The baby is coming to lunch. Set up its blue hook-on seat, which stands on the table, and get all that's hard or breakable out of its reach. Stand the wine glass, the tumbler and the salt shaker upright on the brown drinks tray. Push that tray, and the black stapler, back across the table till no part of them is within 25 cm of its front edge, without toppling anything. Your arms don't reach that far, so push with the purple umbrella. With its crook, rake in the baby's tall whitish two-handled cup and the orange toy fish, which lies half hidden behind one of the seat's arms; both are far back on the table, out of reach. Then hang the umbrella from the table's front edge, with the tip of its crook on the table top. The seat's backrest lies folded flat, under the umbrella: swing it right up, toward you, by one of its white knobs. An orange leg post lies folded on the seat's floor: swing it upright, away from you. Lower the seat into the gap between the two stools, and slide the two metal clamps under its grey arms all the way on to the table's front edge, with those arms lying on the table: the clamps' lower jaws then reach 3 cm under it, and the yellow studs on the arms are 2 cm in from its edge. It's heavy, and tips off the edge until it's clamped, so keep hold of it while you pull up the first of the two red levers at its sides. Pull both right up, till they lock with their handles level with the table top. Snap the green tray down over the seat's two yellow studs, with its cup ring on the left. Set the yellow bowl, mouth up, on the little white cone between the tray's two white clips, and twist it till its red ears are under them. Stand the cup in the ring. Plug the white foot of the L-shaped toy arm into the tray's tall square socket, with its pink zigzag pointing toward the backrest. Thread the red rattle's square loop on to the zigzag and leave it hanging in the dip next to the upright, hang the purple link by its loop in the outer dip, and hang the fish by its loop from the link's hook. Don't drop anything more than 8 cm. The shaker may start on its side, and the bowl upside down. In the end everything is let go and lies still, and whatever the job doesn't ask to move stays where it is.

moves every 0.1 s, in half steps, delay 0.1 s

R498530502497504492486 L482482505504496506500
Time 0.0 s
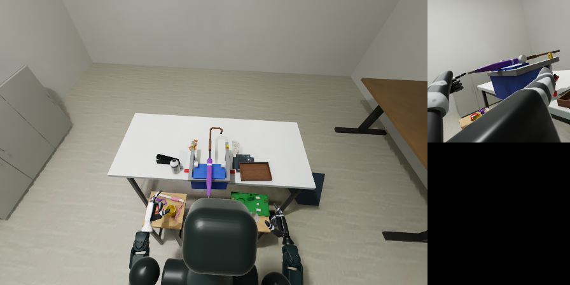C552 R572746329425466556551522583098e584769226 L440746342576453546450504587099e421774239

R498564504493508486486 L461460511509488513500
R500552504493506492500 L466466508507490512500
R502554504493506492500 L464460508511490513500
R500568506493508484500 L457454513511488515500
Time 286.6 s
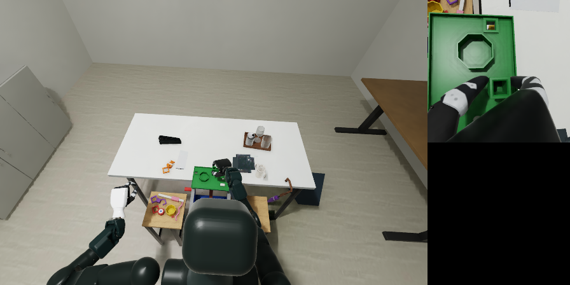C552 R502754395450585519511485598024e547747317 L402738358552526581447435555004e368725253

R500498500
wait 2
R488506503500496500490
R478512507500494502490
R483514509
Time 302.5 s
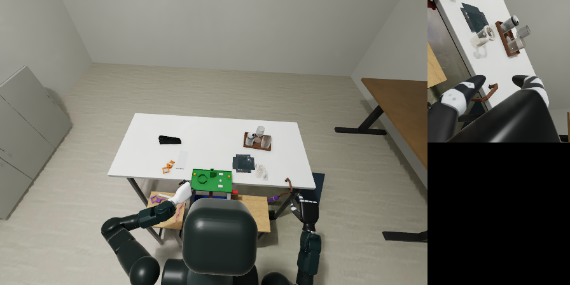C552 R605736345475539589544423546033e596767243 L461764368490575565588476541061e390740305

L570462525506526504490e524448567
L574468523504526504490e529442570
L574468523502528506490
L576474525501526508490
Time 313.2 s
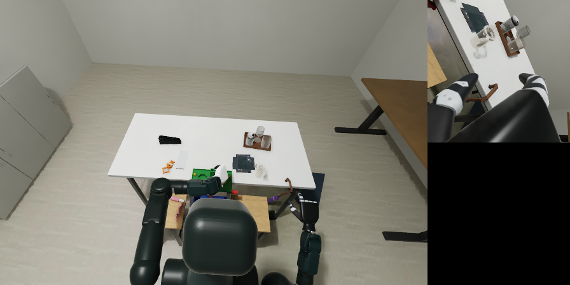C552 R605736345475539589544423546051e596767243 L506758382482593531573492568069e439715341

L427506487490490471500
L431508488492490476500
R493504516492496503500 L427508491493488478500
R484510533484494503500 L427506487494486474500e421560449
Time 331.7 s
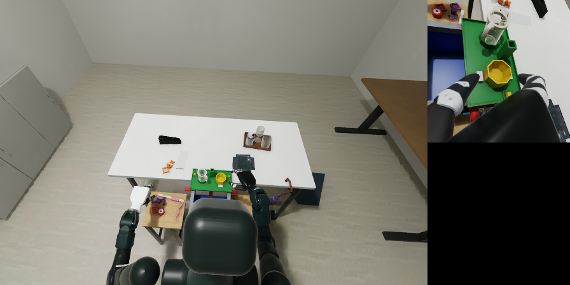C552 R529743375433562541522464591048e568766295 L415771365537574556484446582043e400767261

R574516467508512495500 L537550516483510517500
R576516467508512495500 L539550515483510517500
R576516467508512493500 L541550513481510515500
R576518469508514493500 L543550513481510515500e503496540
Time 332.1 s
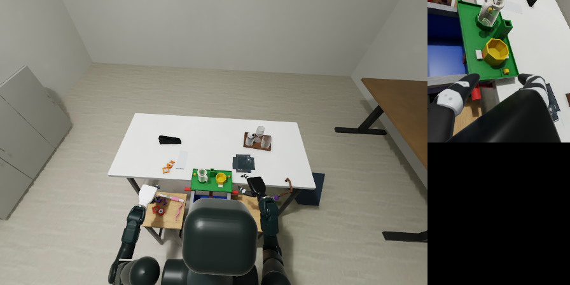C552 R542744369438560550528457586048e574769285 L421781367530585544495455589043e400767267

R574516467506512494500 L541548515483510515500e503496542
R574516465503512492500 L539550515483512517500
R574514467505512490500 L533548516483510517500
R574514467505512492500 L535548518483510517500
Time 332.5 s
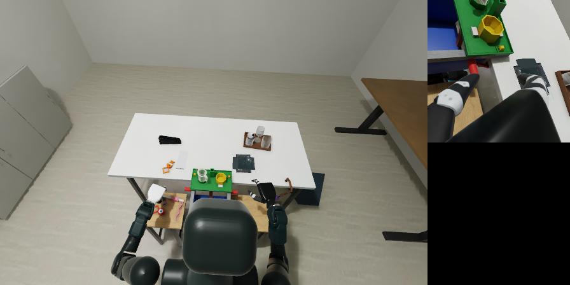C552 R556746364445560559533451581048e581771275 L428791369522592531505467594043e402767274

R574516467503512492500 L539548515483510517500
R572516467501512490500 L539548515483510517500
R572514467501512490500 L539546515485510517500
R572514469501512492500 L539546515485510517500
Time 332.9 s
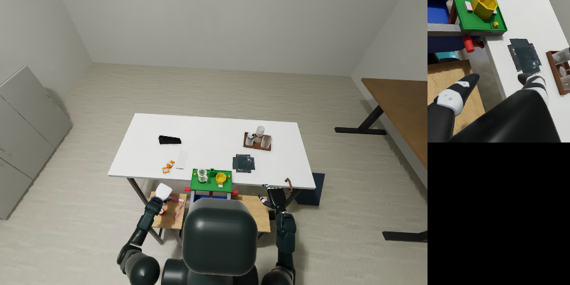C552 R570747358454560565537446576048e586771265 L434801372512597519514479597043e406767283

R574516469501512492500 L541548515483510515500e519490553
R545514479500506494500 L527528510489508509500e504488538
R547512477498506494500 L517516511493504509500
R558508474499510492500 L515518509493504509500
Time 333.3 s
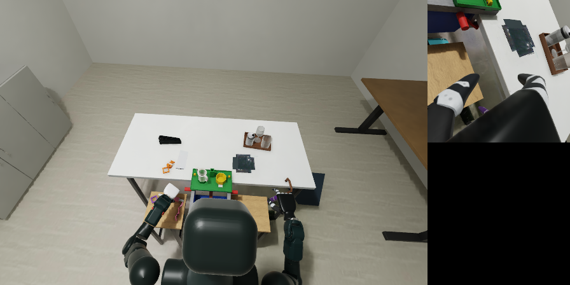C552 R581749353461561569539443572048e591770257 L440809373505599509522490597043e409766290

R572508471501512490500 L515522509493504509500
R568514469499510492500 L514514505496504506500
R562514472500510494500 L506506502
R551512477500508494500 Le493492509
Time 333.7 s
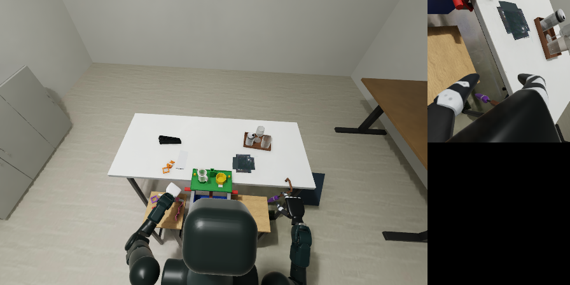C552 R593749349469562572541440569048e594769250 L442812375501600506523494597043e411766293

R539510481498506496500 Le491492509
R529506486
R525504488500504498500 L498498502
R521502491
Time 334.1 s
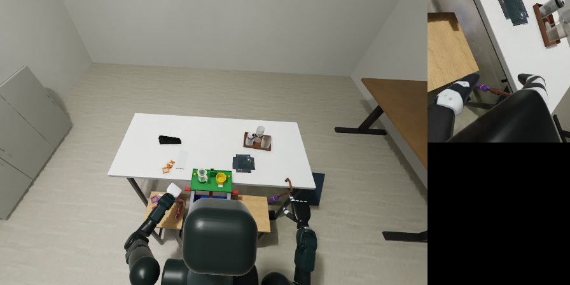C552 R600751346474563573542439567048e596767246 L442813374500600505524495597043e411765294

R517502491500502498500
R518502493502502498500
R516500493502502498500
R516502493
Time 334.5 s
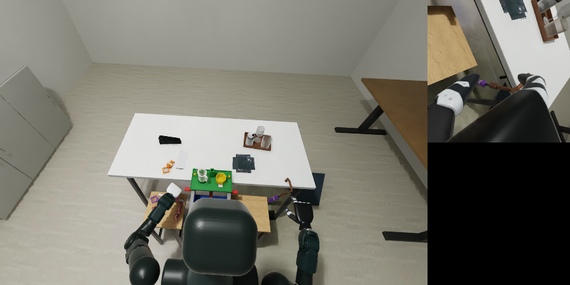C552 R604751344476563574543438566048e597767244 L442813374500600506524495597043e410765294

R516500495500502498500
R510500497
R504498498
R504498498
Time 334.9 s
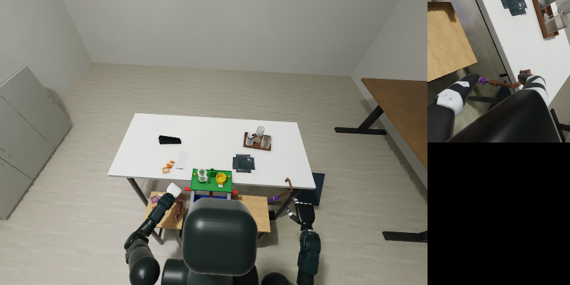C552 R605752344477563574543438566048e597766243 L442813374500600506524495597043e410765294

R504498500
R502496500
R502496500
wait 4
L500516500
L500530500
L498536496
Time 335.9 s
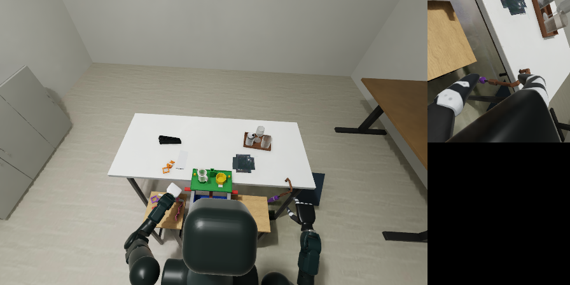C552 R606752344477563574543438566048e597766243 L442814375500600506524494597043e411765294

L498528496
L500524496
L500522496
L500522494
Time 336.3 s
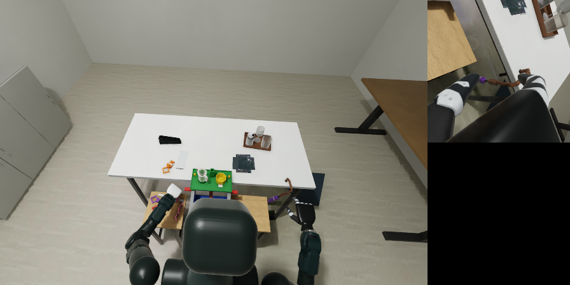C552 R606752344477563574543438566048e597766243 L442818375500600506524494597043e411766294

L500522494
L500522496
L500522496
L500516496
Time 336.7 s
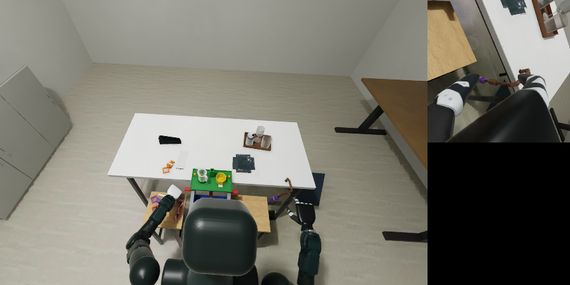C552 R606752344477563574543438566048e597766243 L442821375500600506524494597043e412766294

L500508496498498500468
L500506496500498500468
L502504498500500500492
L500504496498500500493
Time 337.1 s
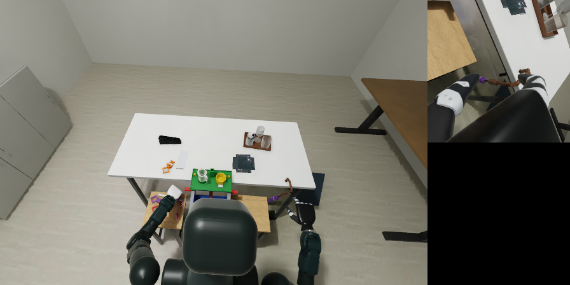C552 R606752344477563574543438566048e597766243 L442822375500600506524494597023e413766294

L500504496498500500493
L500504498
L500504496
L500504496
L500504498
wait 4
R494480502510498505500 L498474500
R488460507521496509500 L496446504
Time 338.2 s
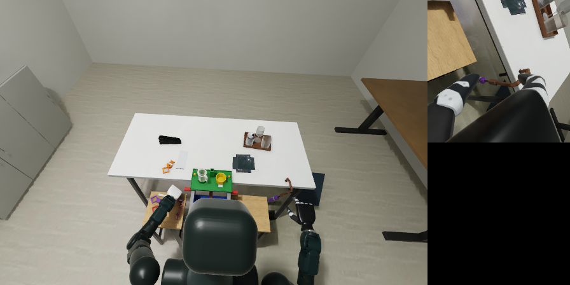C552 R606751344477562575543438565049e597766243 L441822375500600505523495597023e412766294

R484446507529496512500 L494426504504500496490
R480440507531494514500 L488416505508500493490
R484454505525494510500 L488412503509500487490
R488470505516496507500 L492412501511502483490
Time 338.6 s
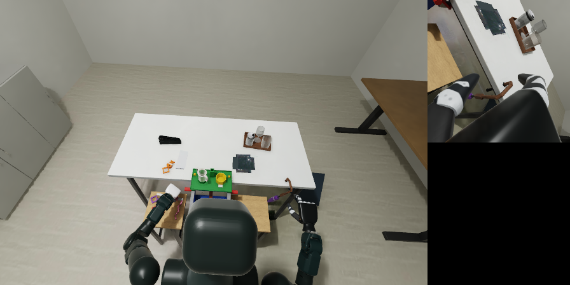C552 R604741344470546584546430554049e595768244 L441811373504600504522495597023e409765293

R490476505512498505500 L490414499511502483490
R494486504508498503500 L498416504513504485490
R496494502 L509414511515504487490
L519412515515506485490e477478512
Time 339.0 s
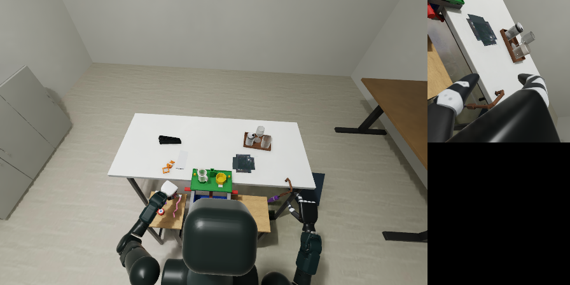C552 R603736345468538587547427550049e593769245 L441798372516598509522488597023e403762291

L515430513511504489490e479480513
L515430517513504491490
L529422516513508487490
L531412518515508485490
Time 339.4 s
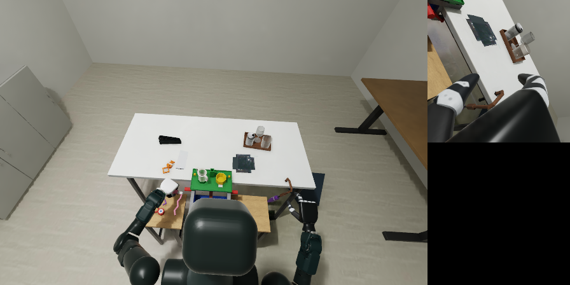C552 R603736345468538587547427550049e593769246 L445787373524596512524482595023e401760293

L519432517513504491490
L523436517513504489490
Re508496493 L533430514511508485490
Re508496493 L541418517513508483490
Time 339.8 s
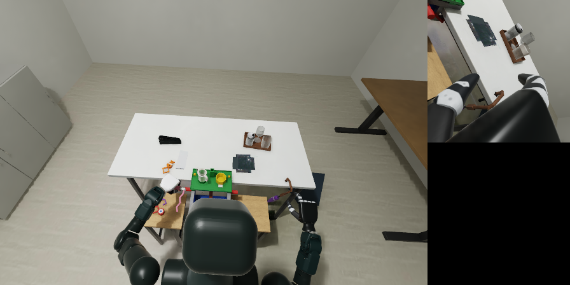C552 R602736345467537587547427549049e593769246 L450777375533593516525475593023e401758295

L529434516513506489490
L531434516511506487490
L539428515509508483490
L543416519513508481490
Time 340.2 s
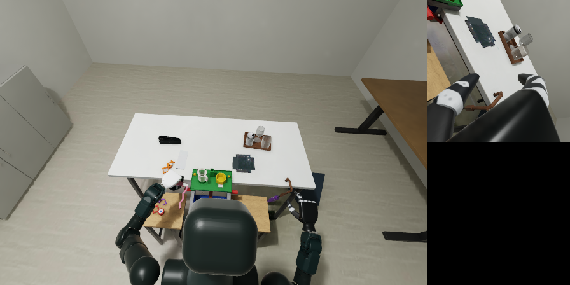C552 R603736345467537587548427549049e594769246 L456767377542589518526469591023e402757299

L531436514511506487490
L531438514509506487490
L539430515507508482490
L545420521507508480490
